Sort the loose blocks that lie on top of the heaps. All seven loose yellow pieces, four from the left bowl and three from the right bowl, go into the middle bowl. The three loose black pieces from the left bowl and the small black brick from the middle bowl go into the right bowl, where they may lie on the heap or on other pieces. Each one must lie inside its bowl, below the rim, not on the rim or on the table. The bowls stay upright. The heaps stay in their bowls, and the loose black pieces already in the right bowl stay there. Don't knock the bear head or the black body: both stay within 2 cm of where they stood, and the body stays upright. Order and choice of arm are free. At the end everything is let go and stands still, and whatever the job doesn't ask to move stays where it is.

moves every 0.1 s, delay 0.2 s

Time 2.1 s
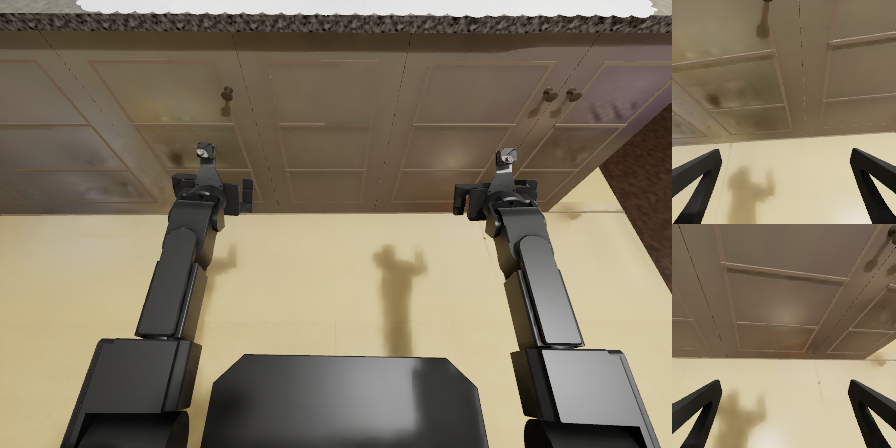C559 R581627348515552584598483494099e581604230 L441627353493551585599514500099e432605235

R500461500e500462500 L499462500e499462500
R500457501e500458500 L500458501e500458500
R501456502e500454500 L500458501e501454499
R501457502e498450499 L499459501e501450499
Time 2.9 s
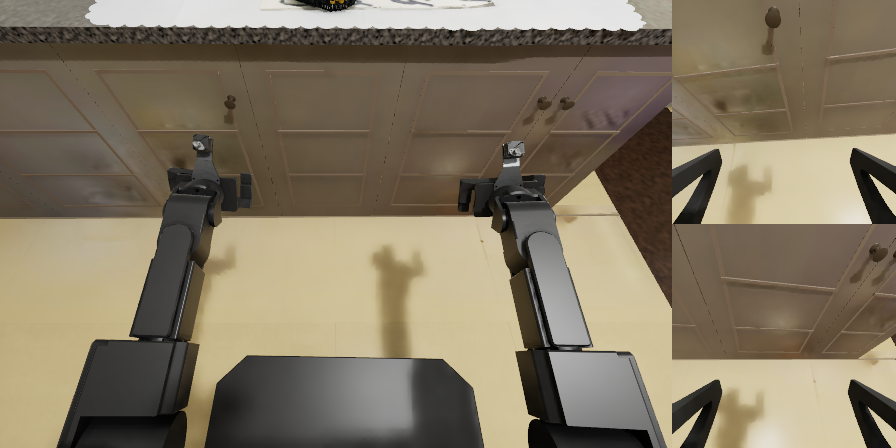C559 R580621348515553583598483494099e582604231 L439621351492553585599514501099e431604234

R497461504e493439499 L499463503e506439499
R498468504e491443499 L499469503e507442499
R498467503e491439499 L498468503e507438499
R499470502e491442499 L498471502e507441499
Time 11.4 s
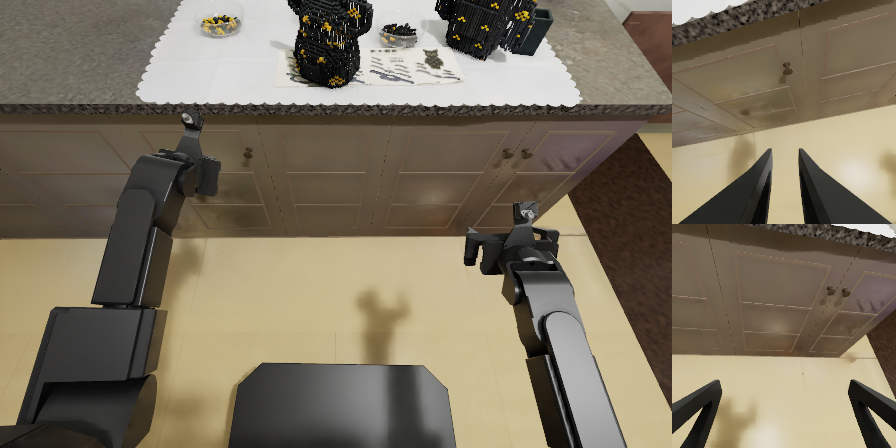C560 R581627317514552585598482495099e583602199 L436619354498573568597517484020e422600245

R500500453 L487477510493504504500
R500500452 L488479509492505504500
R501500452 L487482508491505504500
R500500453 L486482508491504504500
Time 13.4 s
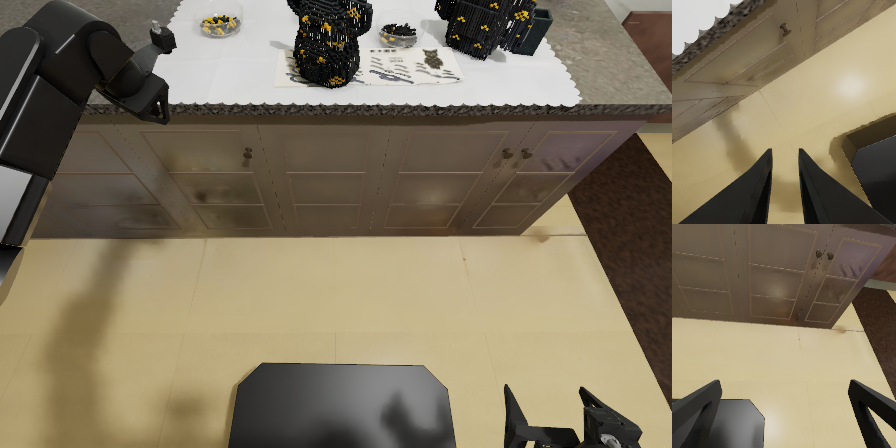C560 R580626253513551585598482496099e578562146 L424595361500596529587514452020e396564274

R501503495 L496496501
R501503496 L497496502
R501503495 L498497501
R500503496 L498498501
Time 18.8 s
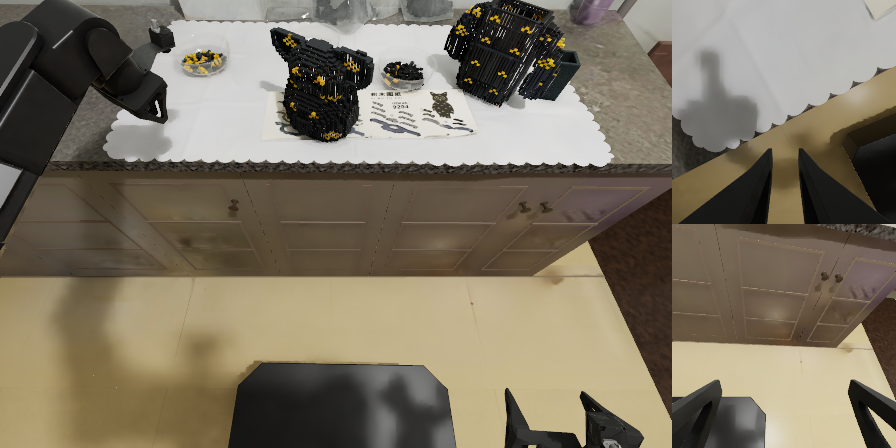C559 R575628254513552585598483495099e573563147 L417596364498596528586516452020e390563277

B520497500
B520497501
B520497501
B520497501
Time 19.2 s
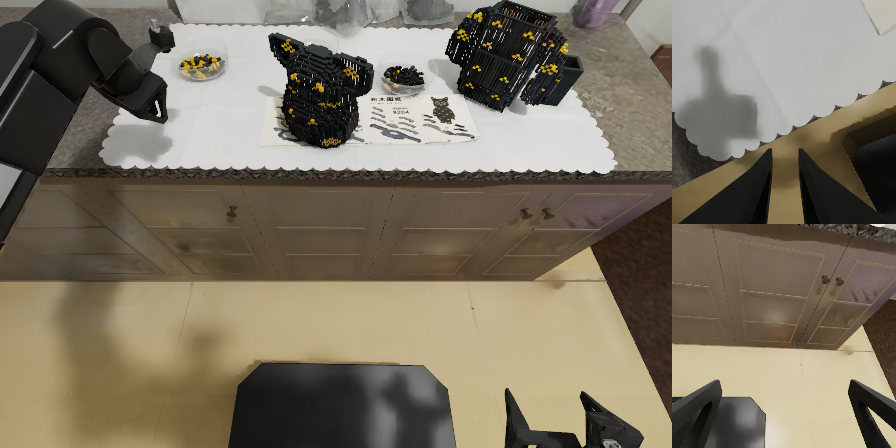C560 R578629252513552585598483496099e576564145 L419597361498596528586516452020e392564274

B520497500
B520497500
B520497500
B521497501
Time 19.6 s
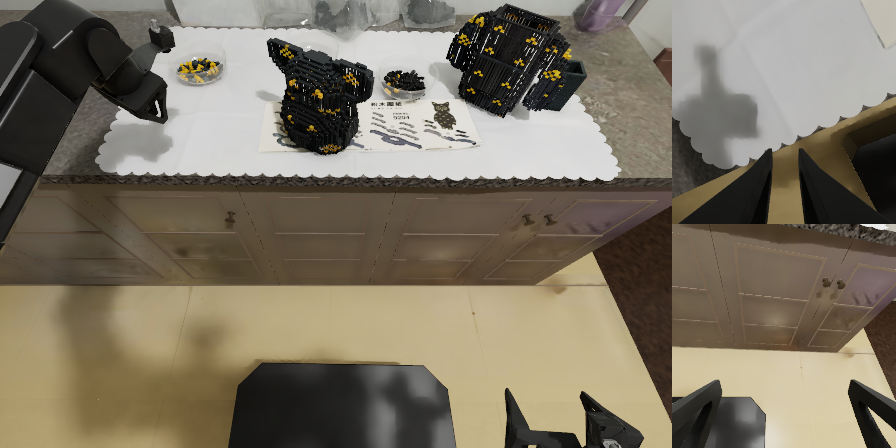C560 R579628253513552585598483495099e577563146 L422596362498596528586516452020e394562275

B521497501
B521497501
B521497500
B520497500
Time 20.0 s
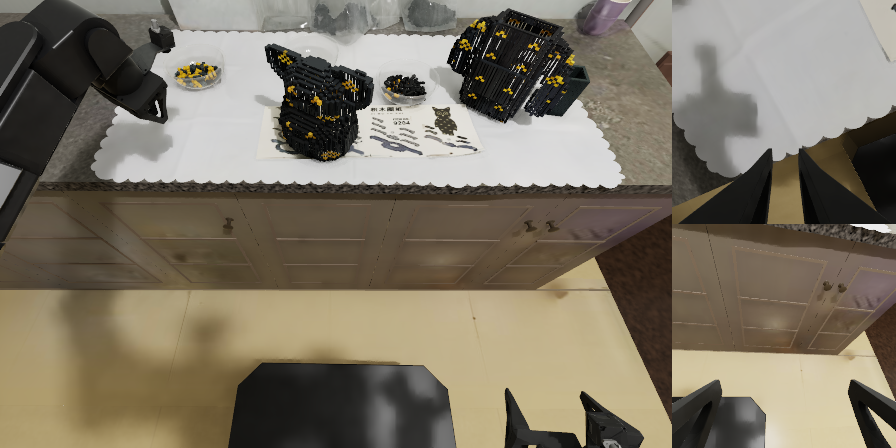C560 R574627256513552585598483495099e572562149 L416595365498596528586516452020e389562279

B520497501
B520497501
B520497500
B520497500
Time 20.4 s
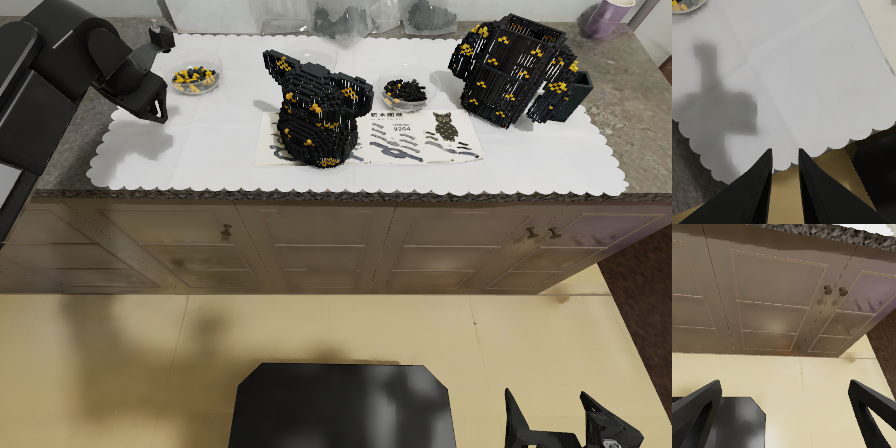C560 R579627252513552585598483496099e578562145 L421595360498596528586516452020e394562273

B520497500
B520498501
B520498501
B521498501
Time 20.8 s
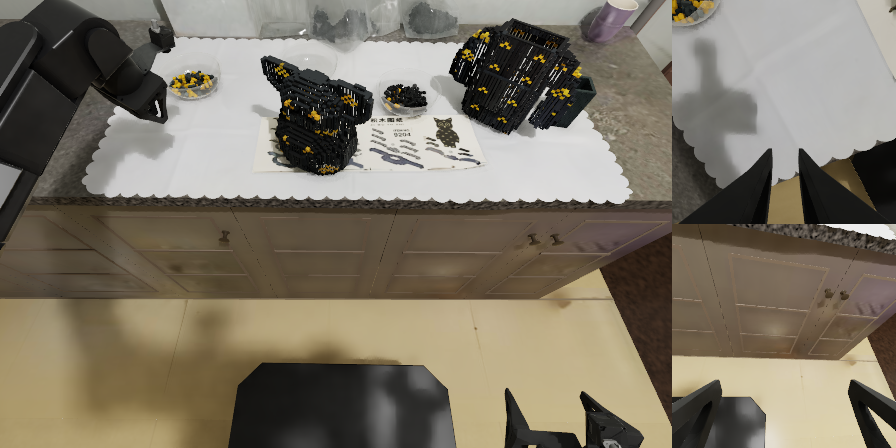C560 R576628250514552584598483494099e572563143 L419596361498596528585516451020e391563275

B521497501
B521497501
B521497500
B520497500
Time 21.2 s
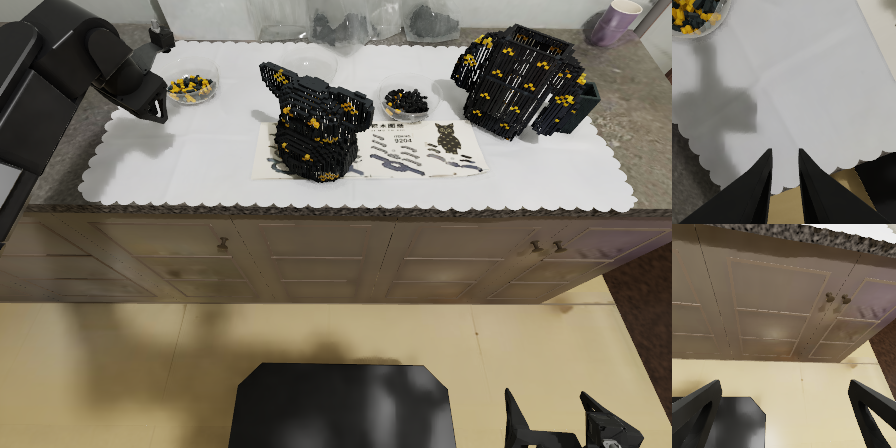C560 R581628253513552585598483496099e579563146 L422596361498596528586516452020e395563274

B520497500
B520497501
B520497501
B520497500
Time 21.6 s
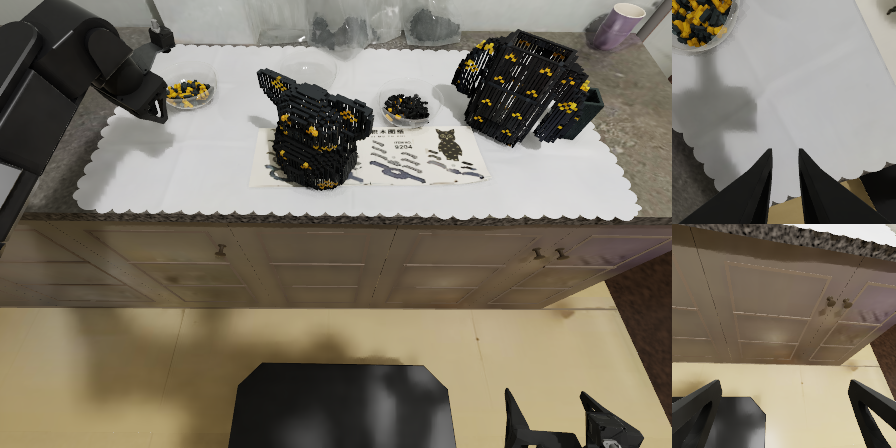C560 R574630257513552585598483496099e573565150 L416598365498596528586516452020e389565278

B520497501
B520497501
B520497500
B521497500
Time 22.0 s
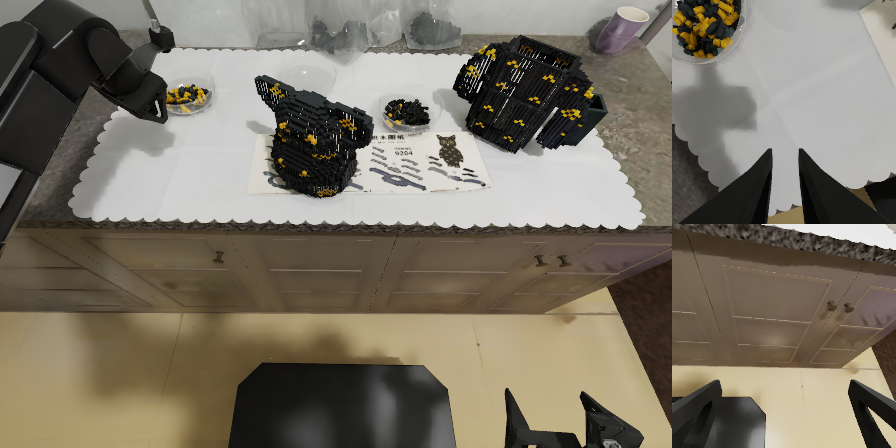C560 R579627254513552585598483496099e578562147 L421595362498596528586516452020e394562275

B521497501
B521497501
B521497500
B520497500
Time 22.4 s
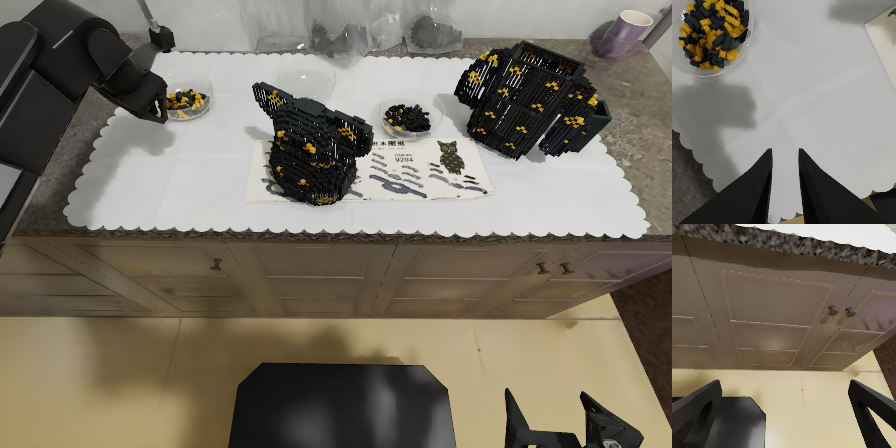C560 R579626255513552585598483495099e577561148 L420594364498596528586516452020e393561277

B520497501
B520497501
B520497500
B520497501
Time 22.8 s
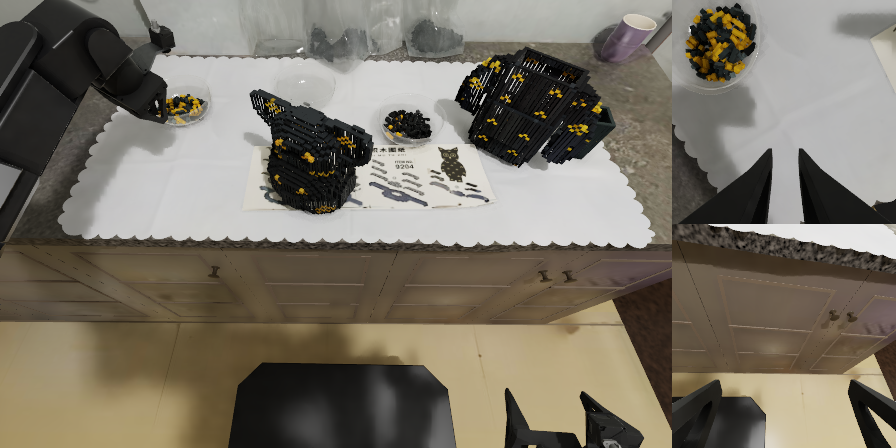C560 R577630256513552585598483495099e575565149 L419597365498596528586516452020e392564278

B520497501
B520498501
B520498500
B521498500
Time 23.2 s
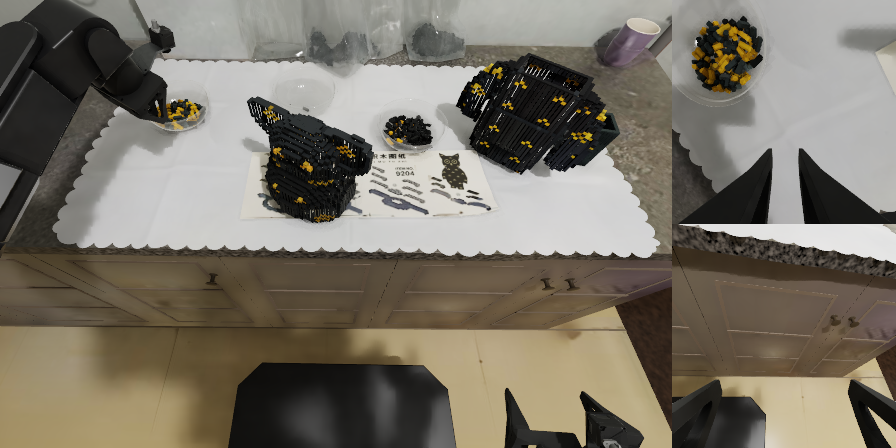C561 R581629253513552585598483495099e579564147 L423597363498596528586516452020e396564276

B521497501
B521497500
B521497500
B520497501
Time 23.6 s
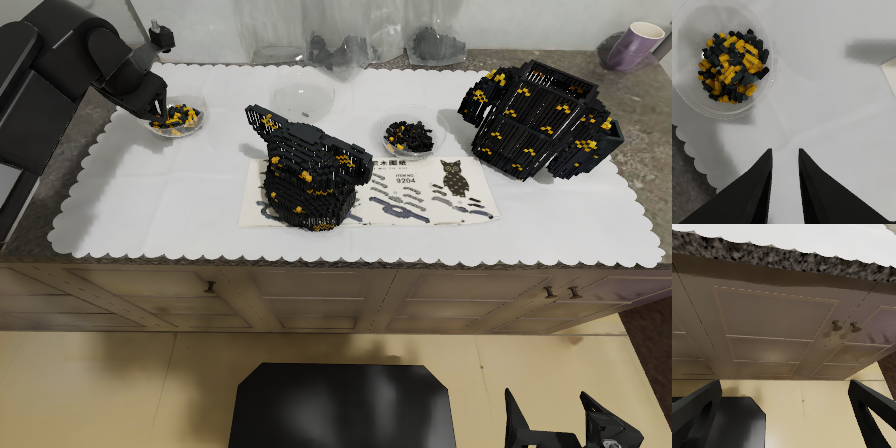C561 R580629248513552585598483495099e578564141 L422597357498596528586516452020e394564271

B520497501
B520497501
B520497500
B520497500
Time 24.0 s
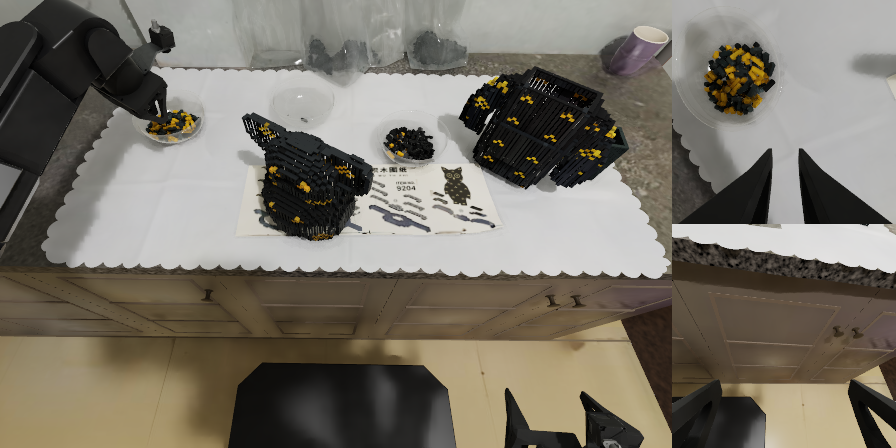C561 R581628250513552585598483496099e579563143 L422596358498596528586516452020e395563271

B520497500
B520497501
B521497501
B521497501
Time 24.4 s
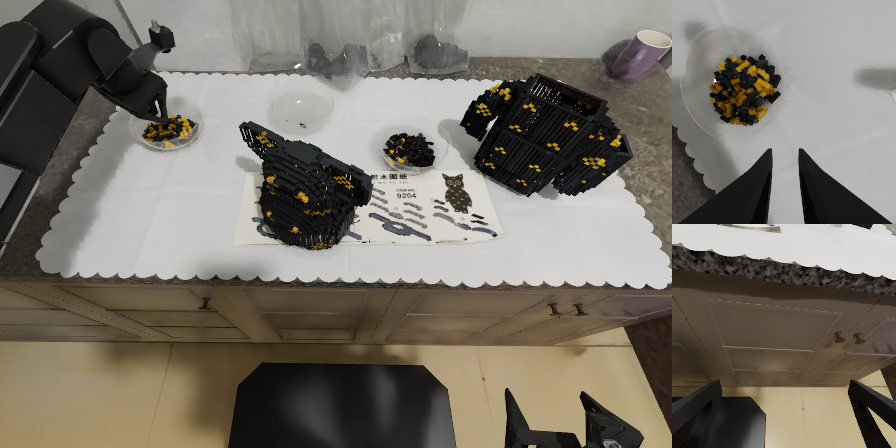C560 R580630254513552585598483496099e578565147 L422598362498596528586516452020e395565276

B521497500
B521497500
B520497501
B520497501
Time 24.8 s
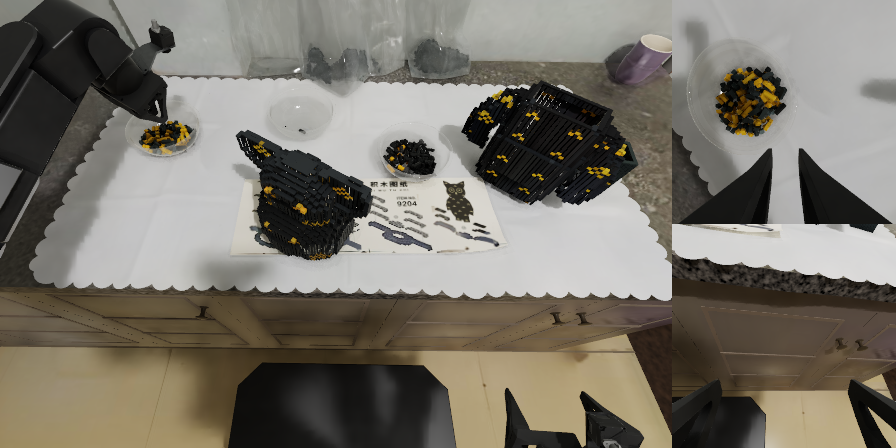C560 R574625257513552585598483496099e572560150 L416593366498596528586516452020e388560279

B520497501
B520497500
B515498500
B510498500
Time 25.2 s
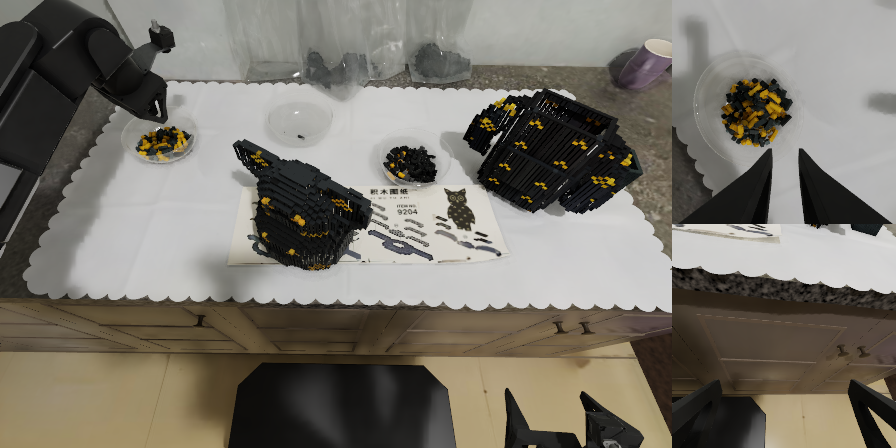C561 R579628251513552585598483496099e577563144 L420596360498596528586516452020e393563272

B506498500
hold
hold
hold
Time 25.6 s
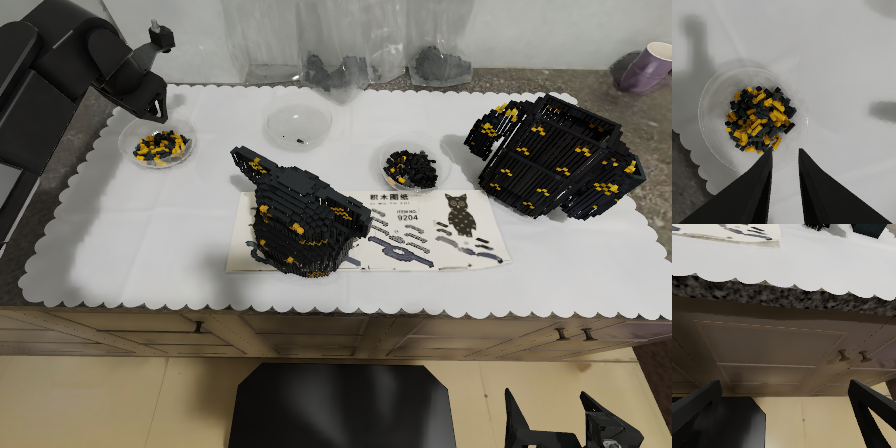C560 R577627252513552585598483495099e575562146 L419595362498596528586516452020e392561275

hold
B506499500
B511499500
B516499500
B519499500
B515499500
B511499500
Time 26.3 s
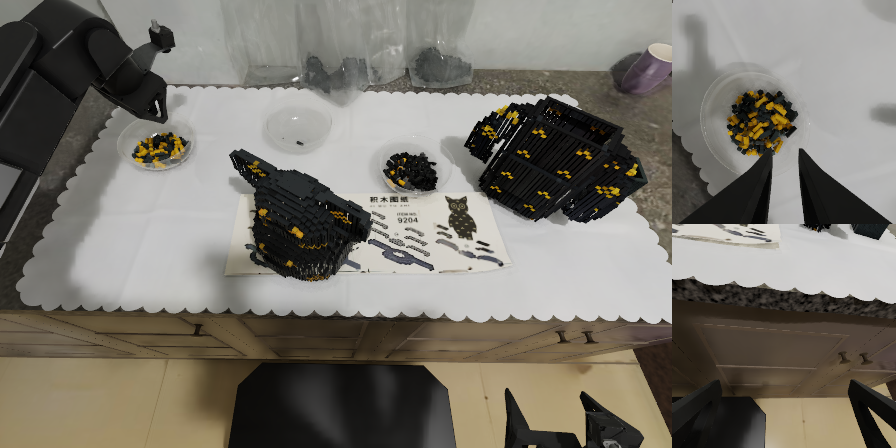C560 R577627253513552585598483495099e575562146 L419595363498596528586516452020e392561275

B506499500
hold
hold
hold
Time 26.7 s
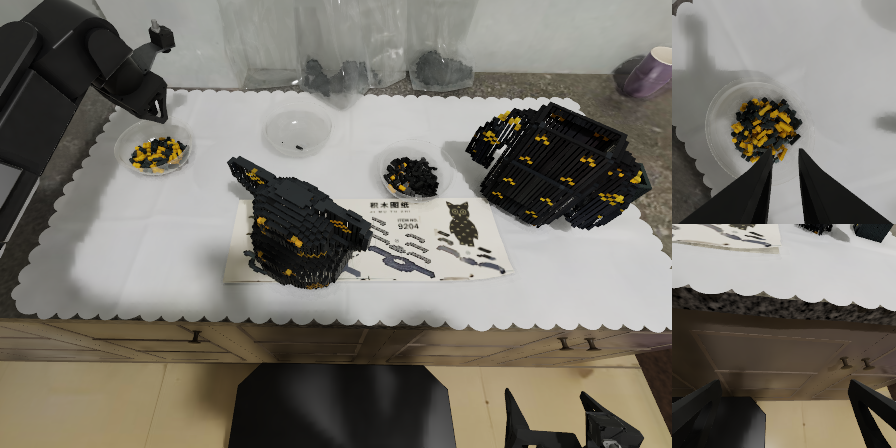C560 R576629251513552585598483495099e574564144 L418597360498596528586516452020e391564273

hold
L501501501500501500500e500498501
L503504505499505502500e500493506
L504509509498511504500e501486512
L504514512497515505500e501480517
L501518510495517505500e502475519
L495521507493519505500e502470520
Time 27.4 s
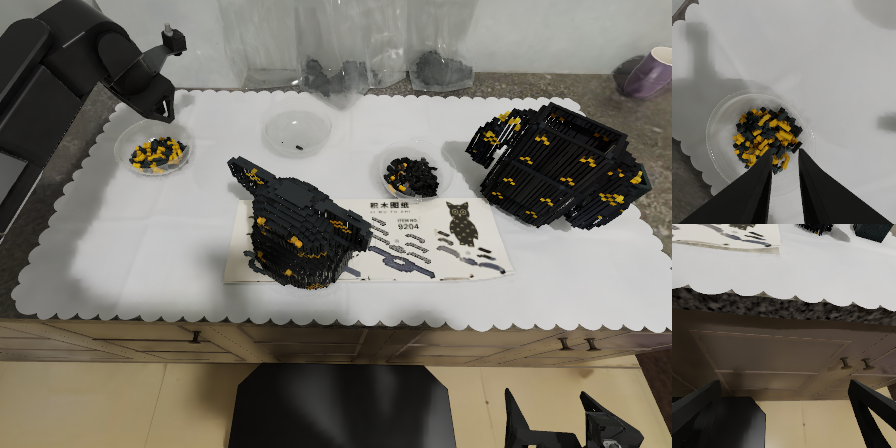C560 R576629251513552585598483495099e574564144 L422600363498596528577520439020e392559277

L485520504492518506500e502466520
L475517499490516506500e502463519
L467512494489514504500e502463517
L461506491489510504500e503464515
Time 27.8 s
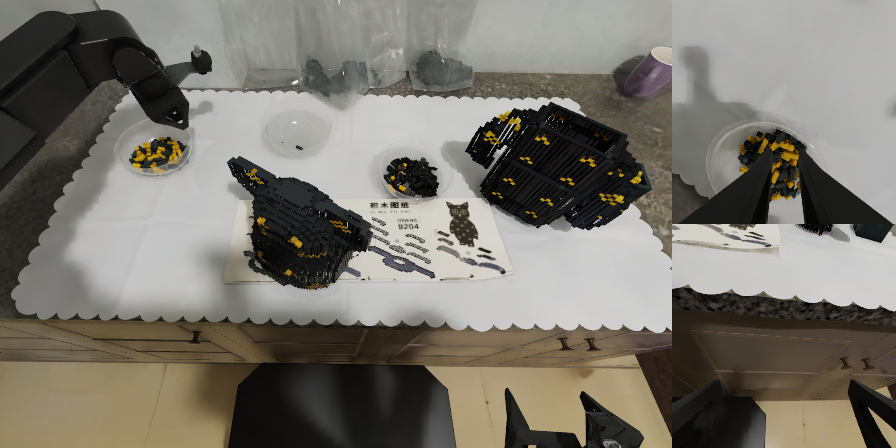C560 R576629251513552585598483495099e574564144 L423606365501598521555517419020e393549284

L456500488490507503500e502465511
L456495487491505502500e502469508
L459491487492502502500e502474506
L468491489494500501500e501480504
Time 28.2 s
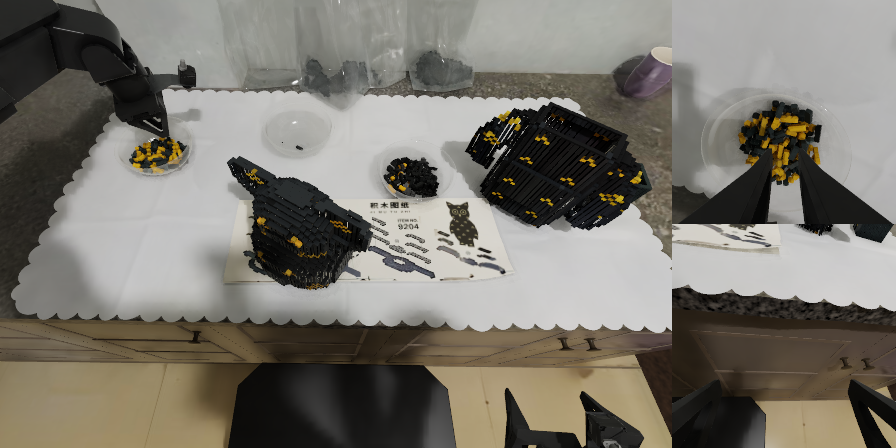C560 R576629251513552585598483495099e574564144 L410608361501600506536505407020e395535291

L478494493497499502500e500488502
L488498496e499495500
L495500498
L498499499
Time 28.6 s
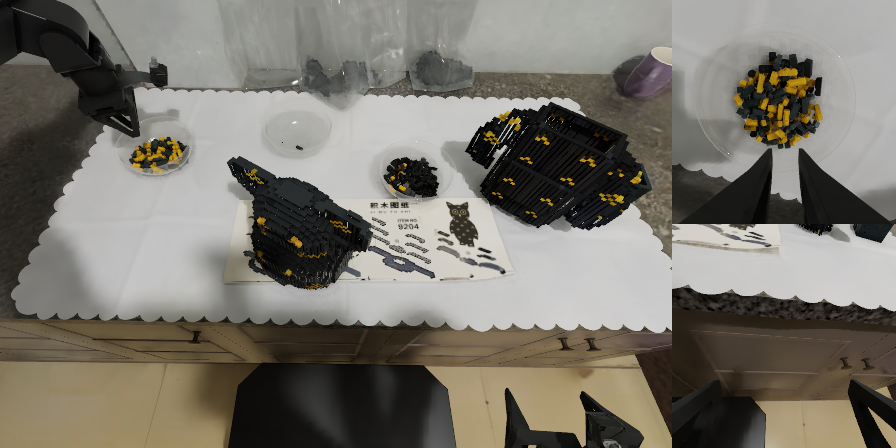C560 R576629251513552585598483495099e574564144 L403605359500600501536501407020e396529292

L497499499
L497499499
L497499499
L497499499
L498499499
hold
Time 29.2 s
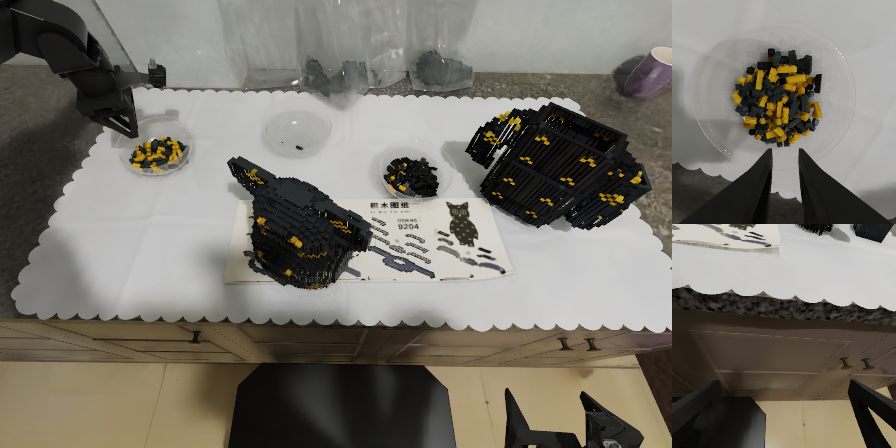C560 R576629251513552585598483495099e574564144 L402605358499600500536501407020e395528292

hold
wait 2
L501507500
L501514500
L500523499
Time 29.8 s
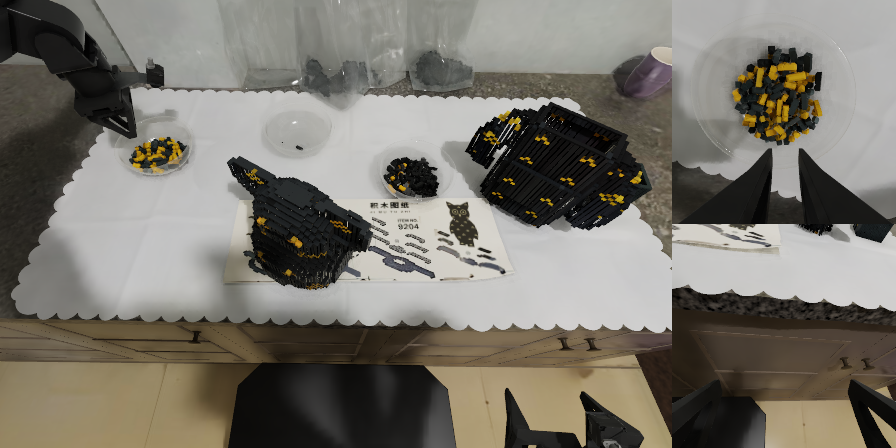C560 R576629251513552585598483495099e574564144 L402605358500600501536501407020e395528292

L501529498
L505533496497500500500
L507533494496501500500
L504525495
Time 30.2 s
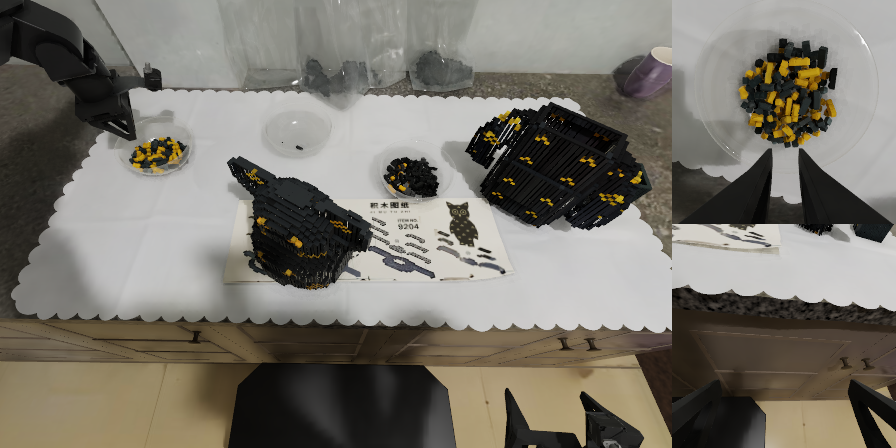C560 R576629251513552585598483495099e574564144 L399610360500600503537503407020e396529293

L502520495
L502515494
L503513494
L505511495
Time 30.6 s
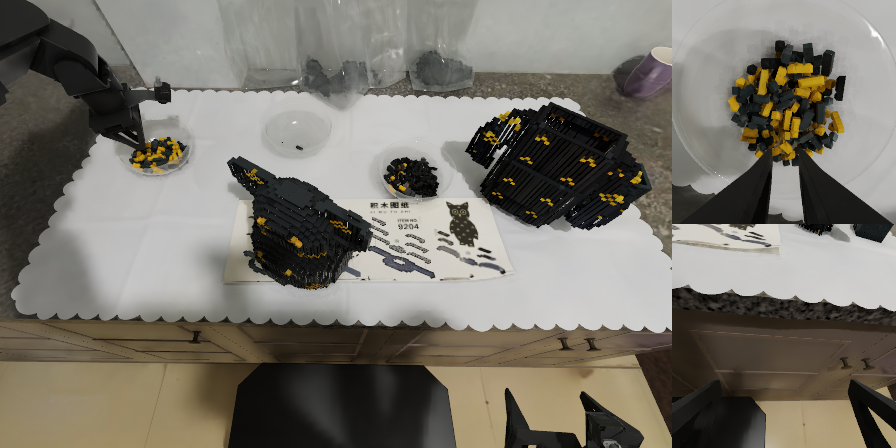C560 R576629251513552585598483495099e574564144 L400615360500600502537502407020e400532295

L504511495
L505511495
L505511495
L504508496
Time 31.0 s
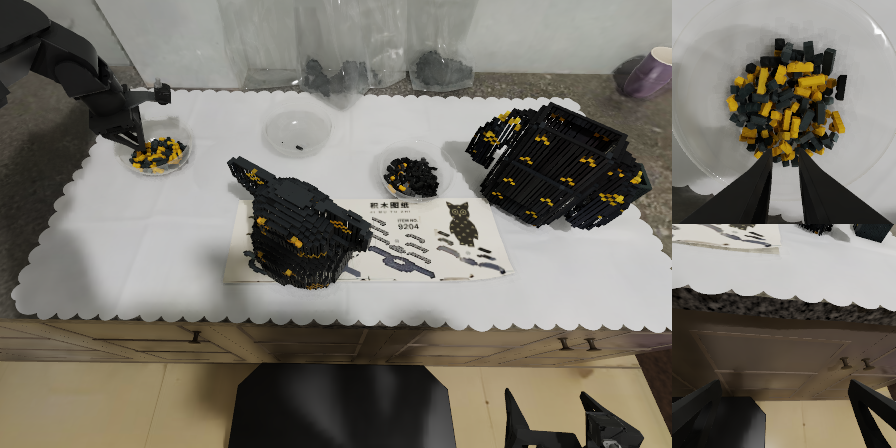C560 R576629251513552585598483495099e574564144 L400616359500600502537502407020e400532295

L501504498
hold
hold
hold
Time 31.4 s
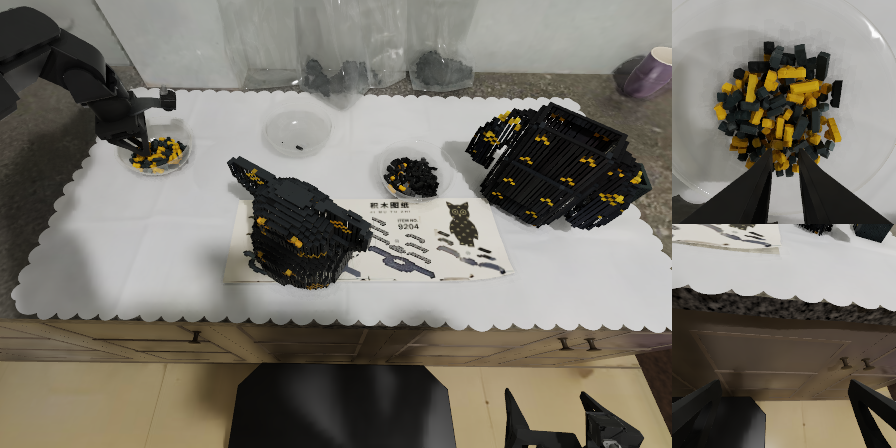C560 R576629251513552585598483495099e575564144 L401618358500600500537500407020e401533296

hold
L502501499
L503502499
L504504499
L505506500
L505508500
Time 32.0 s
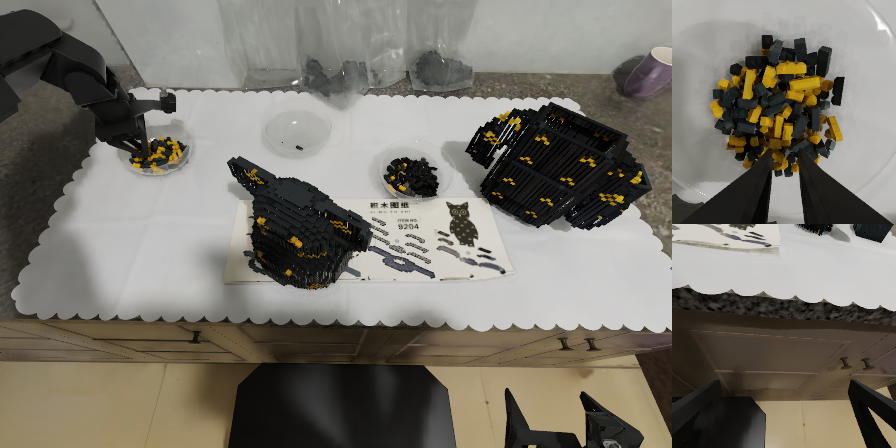C560 R576629251513552585598483495099e575564144 L400619358499600500537500407020e401534296

L505510501
L502508500
L499505500
L498501500
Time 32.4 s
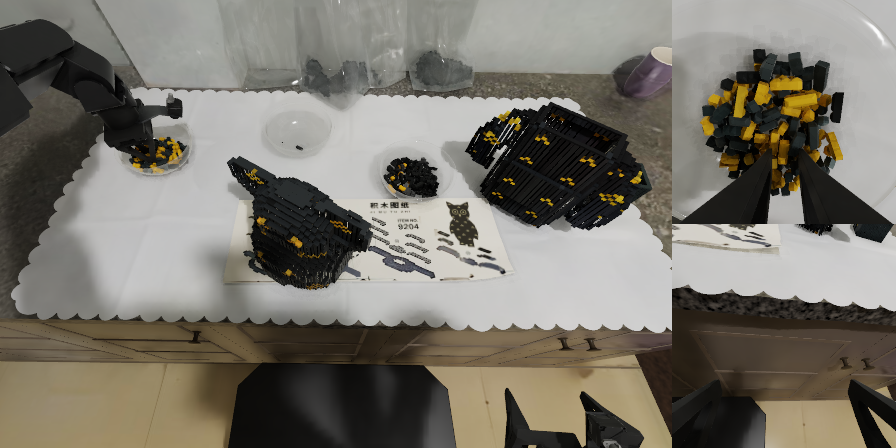C560 R576629251513552585598483495099e575564144 L402623358500600500536500407020e402536297

hold
hold
hold
L500499500500500500486
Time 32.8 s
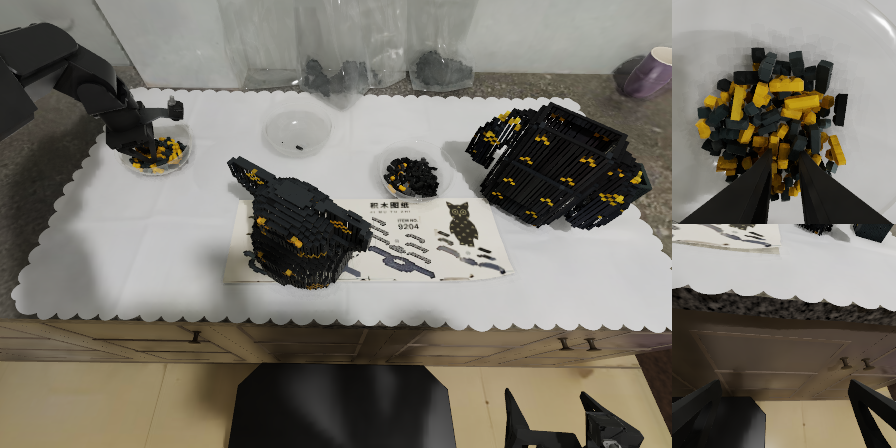C560 R576629251513552585598483495099e575564144 L402623358500600500536500407020e403536297

L500500500500500500486
L500500500500500499495
hold
hold
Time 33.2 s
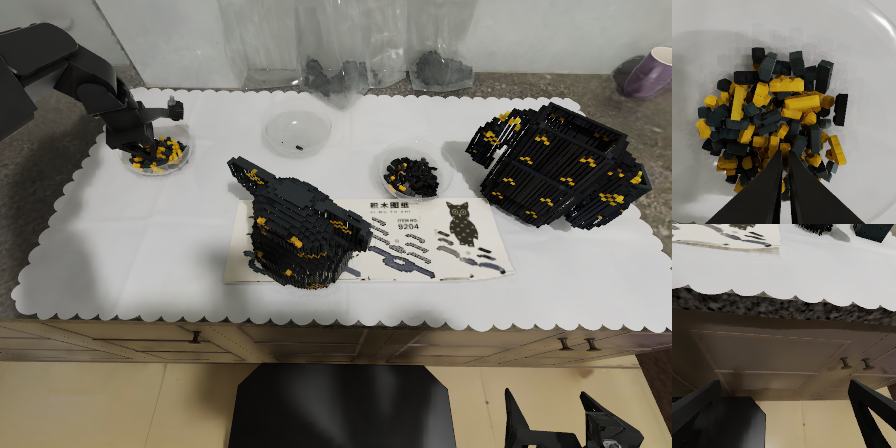C560 R576629251513552585598483495099e575564144 L402623358501600500537500407005e403536297

hold
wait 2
L500492500
L500485500
L506471503502500498500
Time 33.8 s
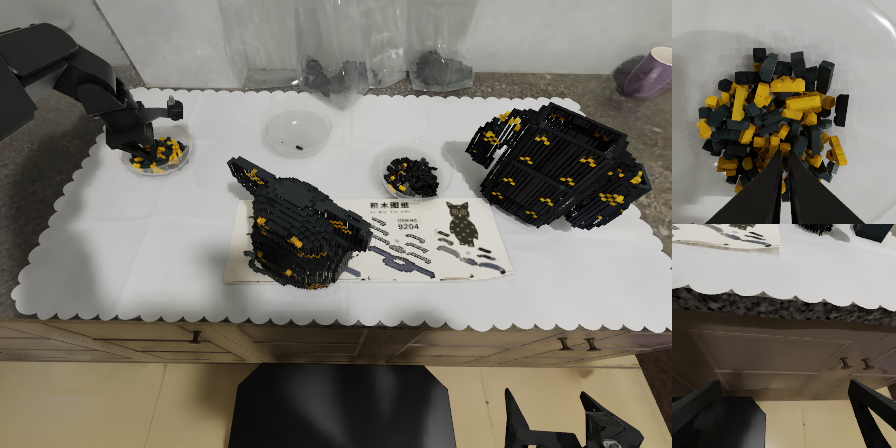C560 R576629250513552585598483495099e574564144 L401623358498600499537500407004e402536296

L508459505503499498500
L525459510505499498500
L545461517507499498500
L567475518507502497500
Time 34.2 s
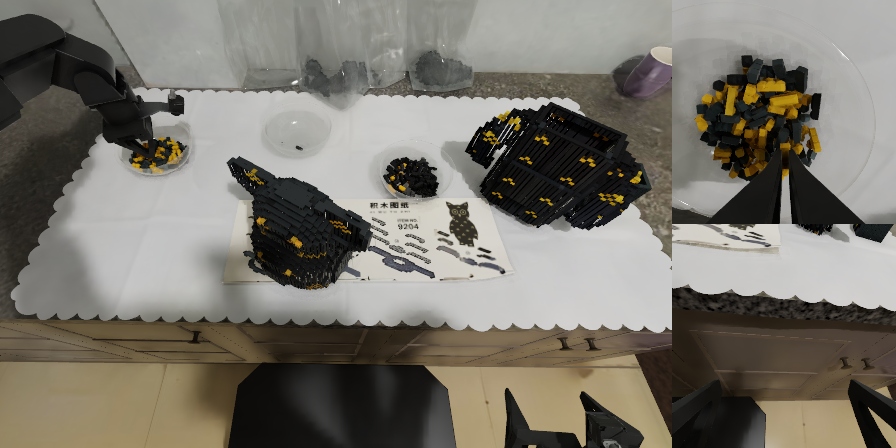C560 R576629251513552585598483496099e575564144 L405615357498600498541499409005e399535294

L575484518507503497500
L580490516507503497500
L581491515507502497500
L578494511505502496500
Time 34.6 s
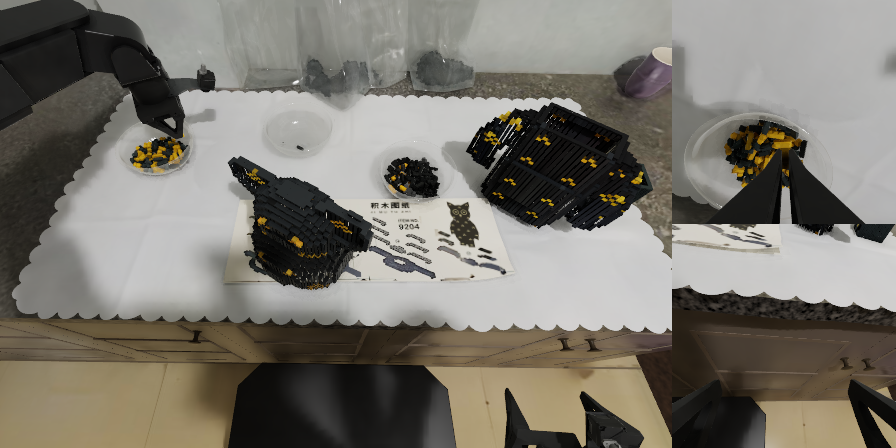C560 R576629251513552585598483495099e574564144 L428609364497600507544508411005e401535295

L575498509504501496500
L574498510504500497500
L574497511505500497500
L570503512505500497500
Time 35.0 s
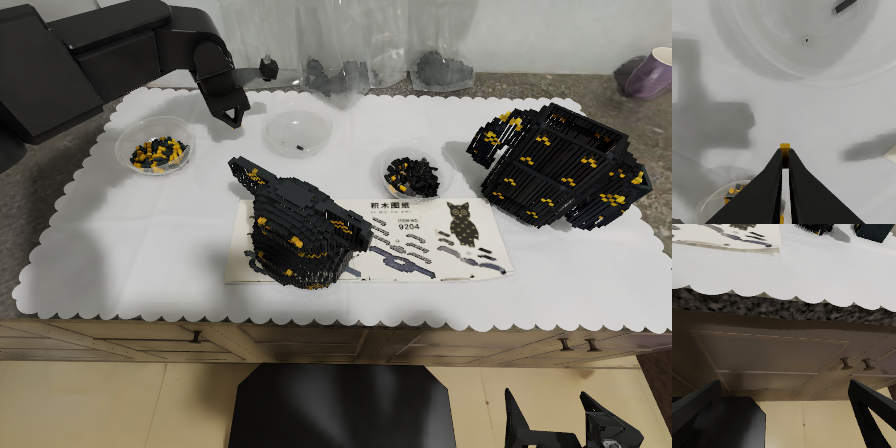C560 R576629251513552585598483495099e574564144 L452609368499599513546512412005e410538301

L563510511504501498500e546505518
L541525511502499498500e541508513
L518534512
L500533511500497501500
